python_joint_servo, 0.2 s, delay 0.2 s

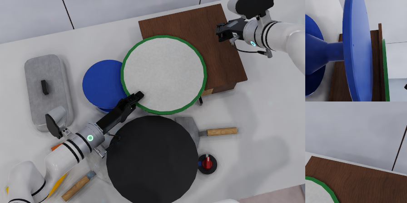R joints 35 102 -75 -73 -140 -68 165, 542 -263 181, 61 20 -77, 31 -95 -1, 0. L joints -31 -115 120 31 24 48 -134, 431 -20 119, 49 -84 -24, 12 -21 97, 15. Camera 109 27 1024, 32 -8 -94, -25 -97 0
right.servo_j([0.611, 1.782, -1.309, -1.270, -2.452, -1.185, 2.878])
right.gripper.move(0.000)
left.servo_j([-0.538, -2.000, 2.100, 0.534, 0.411, 0.832, -2.331])
left.gripper.move(0.015)

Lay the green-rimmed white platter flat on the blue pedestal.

left.servo_j([-0.543, -1.997, 2.101, 0.524, 0.407, 0.843, -2.339])
left.gripper.move(0.000)
